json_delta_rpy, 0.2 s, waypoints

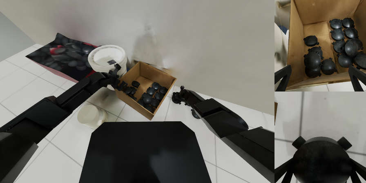R 549 -371 36, 15 2 -99, -27 -96 -6, 89. L 567 139 322, 50 -51 -70, -72 -70 0, 99. Base. Camera 220 25 755, 51 1 -86, -1 -100 -1

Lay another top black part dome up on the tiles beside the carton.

{"right": {"position": {"x": -0.1, "y": -0.4, "z": -0.2}, "grip": 0.48}, "left": {"rotation": {"roll": -0.1, "pitch": 0.0, "yaw": 0.0}, "grip": 1.00}}
